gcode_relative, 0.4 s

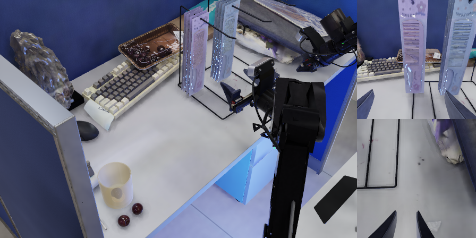R 344 -292 69, 58 9 -81, -7 -98 -16, 27. L 379 -2 166, 100 -5 2, -5 -100 -2, 87. Camera -135 694 843, 52 -49 -70, -69 -73 0

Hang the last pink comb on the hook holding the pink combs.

T1 G91 G1 X-0.2 Y-0.7 Z0.1 A0.2 B-0.4 C0.0 S26.7
T2 G91 G1 X0.0 Y0.0 Z0.0 A0.0 B0.0 C0.0 S87.8
